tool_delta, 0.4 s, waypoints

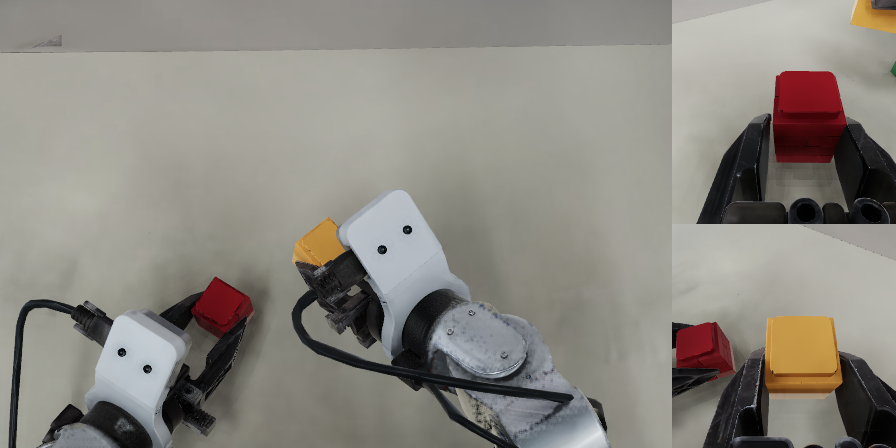R -6 602 224, -60 52 61, 74 7 66, 32. L -87 645 194, 49 33 80, 85 0 -52, 32. Camera 685, 0 92 38, 100 0 0

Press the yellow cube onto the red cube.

R498457505515501492483 L488511502490500503484
